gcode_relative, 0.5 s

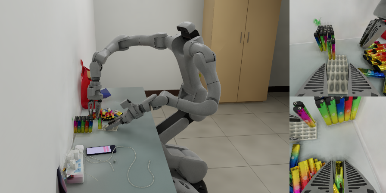R 427 -187 21, 16 22 -96, 80 -60 0, 31. L 383 -11 20, 72 -45 -52, -53 -85 0, 65. Base. Camera 910 1592 826, -41 -85 -34, -90 44 0

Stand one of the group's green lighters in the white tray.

T1 G91 G1 X1.2 Y-2.3 Z-3.0 A0.1 B-0.4 C0.2 S12.8
T2 G91 G1 X0.0 Y0.0 Z0.0 A0.0 B0.0 C0.0 S61.1
